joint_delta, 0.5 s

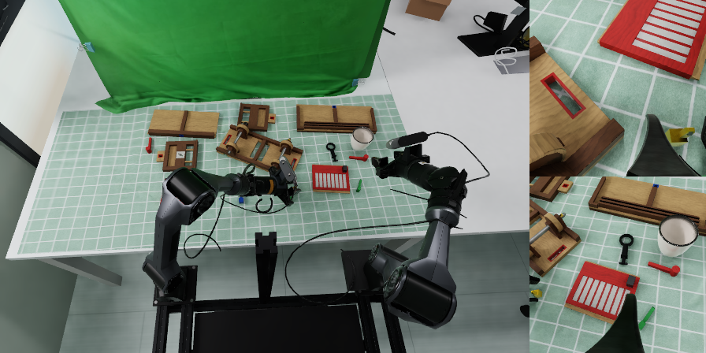R joints -32 54 -41 42 53 -64, 263 -319 235, 72 19 -67, 25 -97 -1, 63. L joints -44 116 -55 51 -24 -32, 289 -83 31, 27 -71 -64, -94 -35 -1, 34. Camera -170 45 951, 48 -3 -88, -5 -100 1

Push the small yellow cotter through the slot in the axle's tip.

R500500500500500500501 L497499500498501501466
